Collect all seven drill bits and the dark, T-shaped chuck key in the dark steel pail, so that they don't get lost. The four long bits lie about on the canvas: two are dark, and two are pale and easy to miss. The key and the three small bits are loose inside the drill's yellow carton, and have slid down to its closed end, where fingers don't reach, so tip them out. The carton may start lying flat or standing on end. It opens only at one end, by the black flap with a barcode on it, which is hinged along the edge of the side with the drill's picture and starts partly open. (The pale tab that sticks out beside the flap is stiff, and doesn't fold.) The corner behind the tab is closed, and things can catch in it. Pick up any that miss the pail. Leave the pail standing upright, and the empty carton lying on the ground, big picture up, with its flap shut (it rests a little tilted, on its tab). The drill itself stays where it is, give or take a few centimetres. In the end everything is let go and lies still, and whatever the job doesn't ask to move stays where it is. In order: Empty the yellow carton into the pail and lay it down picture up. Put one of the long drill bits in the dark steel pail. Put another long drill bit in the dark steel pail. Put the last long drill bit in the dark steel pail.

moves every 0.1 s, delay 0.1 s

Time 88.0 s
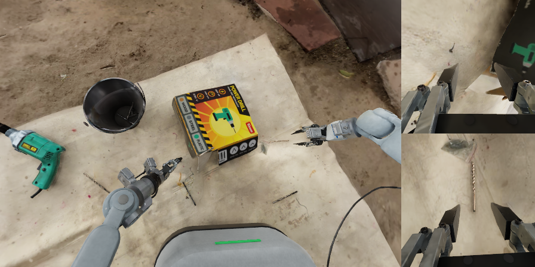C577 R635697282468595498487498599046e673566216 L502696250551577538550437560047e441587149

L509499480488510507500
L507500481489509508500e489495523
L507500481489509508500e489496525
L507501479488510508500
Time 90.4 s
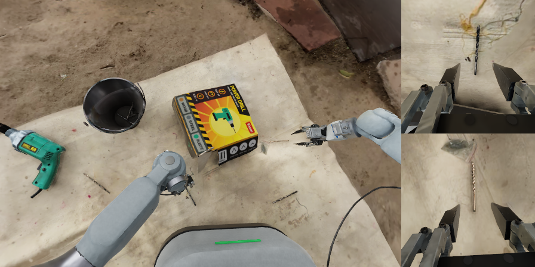C577 R635697282468595498487498599046e673567216 L509700221520593468587498549046e442592183

R499519500500502500474 L504520499500500501474
R498521498499502500482 L506521497499501500482
R500516498499502500495 L503517498e504502510
R500513499 L502514500e501499511
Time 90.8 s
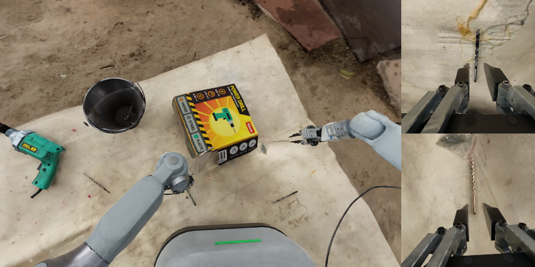C577 R634704282468595498490498599021e670570217 L511707220519593468587499549020e445594185

R500512499 L500511499
R499510499 L500509499
R499509499 L502508499
R499508499 L502507499
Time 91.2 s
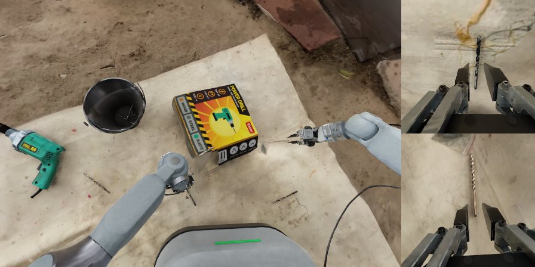C577 R634707282468595499490498600021e668573218 L510711220519593468587499549020e445594187

R499508499 L502507499
R500508499 L502507499e500499506
R500506499 L502506499e499498507
R500503499 L500503500
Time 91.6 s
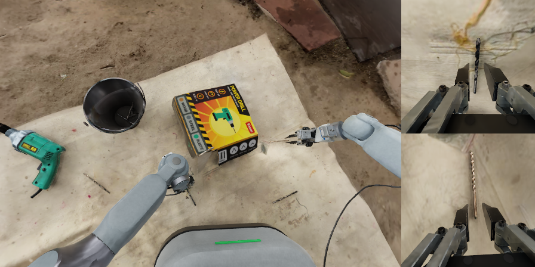C577 R634710282468595498490498600021e666574219 L511713220519593468588499548020e446595188

L499502501
L499502501
L499502501
L499502501
L499502501
L499502501
L499502501
L499502501
L499502501
L499502501
L499502501
L499502501
R500502500 L499502501
R500504499 L499502501
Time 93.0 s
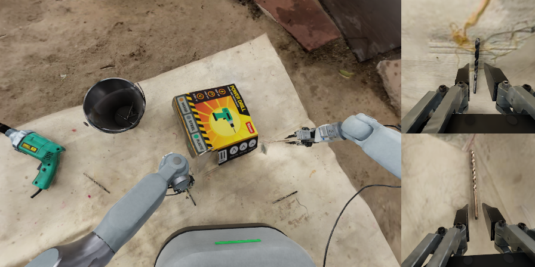C577 R634711282468595498490498600021e665575219 L511713220519593467588499548020e446594189

R500503499 L499502501
L499502501
L499502501
L499502501
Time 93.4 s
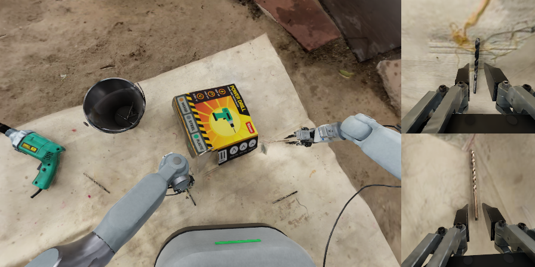C577 R634711282467595498490498599021e665575219 L511713220519593467588499548020e446594189

L499502501
L499502501
L499502501
L499502501
L499502501
L499502501
L499502501
L499502501
L499502501
R501504499 L499502501
R501506499 L499502501
R501506498500500499479 L499502501501499500480
R501506496500500499479 L498502501501499500480
R501493495500500499489 L499492500500499500488
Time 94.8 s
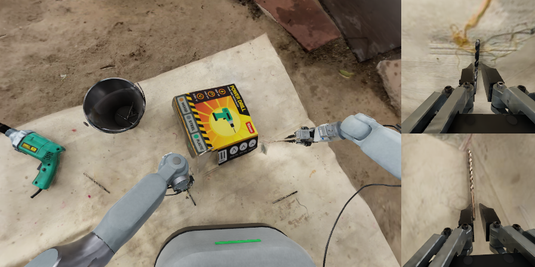C577 R634712283467594499490497599004e666574219 L511714220519593468587499549005e445593189

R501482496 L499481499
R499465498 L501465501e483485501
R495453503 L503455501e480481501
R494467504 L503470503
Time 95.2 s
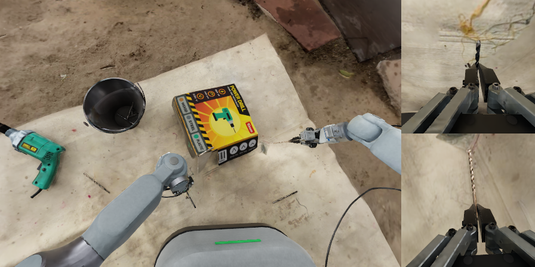C577 R636701281469595499491499600003e671570216 L510702219519593467587500550005e441590189

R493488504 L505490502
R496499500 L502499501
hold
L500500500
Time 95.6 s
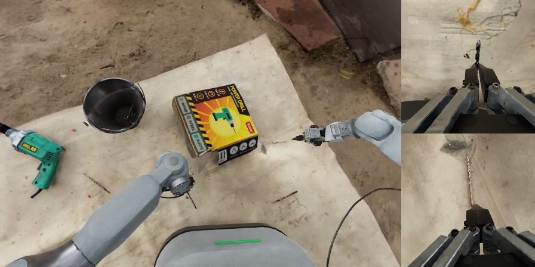C577 R634698281468595499490498599000e673567215 L511699220519593468587499549005e438587189

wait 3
R497506499501499503514 L492493511503499501496
R495511498501498506510 L484485521505498502496
R495514497501498507508 L481481528506497502496
R499509500501499505500 L490487519504498501496
R499509499501499505511 L490487518505499501496
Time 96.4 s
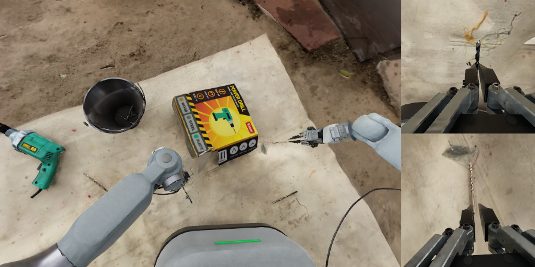C577 R631702280460592499487495599009e671571216 L504694228518595475585498552005e435583188

R496511499501499506511 L487484522506499502496
R495514498501499507507 L482480529507498502496
R499509499501499504500 L490487519505498501496
R503510500 L490487518505498501496
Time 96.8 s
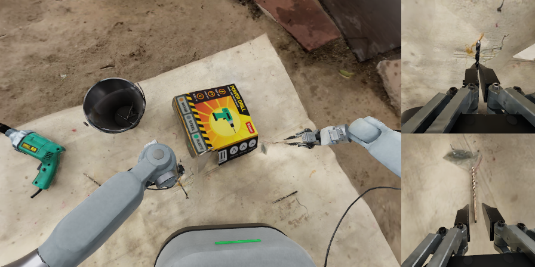C577 R629706279452588499485493599019e667575217 L498688236515597482584497554005e431579189

R500511502 L489482522505499502496e491486505
R497514500 L484478529507498503496e490483506
R500509500 L491486518505499501496
R502506499 L491487515504499501496
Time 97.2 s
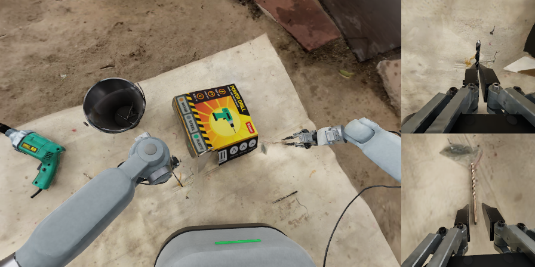C577 R628709280452588500486493599019e664578218 L493682244513599489583495555005e429574189

R501505500 L487481521506498502496
R499506500 L484476528507497503496
R500505499 L491485518504499502496
R501503499 L491485517505499502496
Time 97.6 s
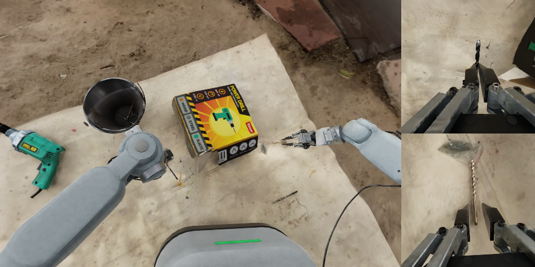C577 R628711280452588500486492599019e662579219 L488675251510599496582494557005e426570189

R501503499 L486481520506498503496
R502503499 L483476527507498503496
R502503499 L491484518504499501496
R501503499 L489485517504499502496
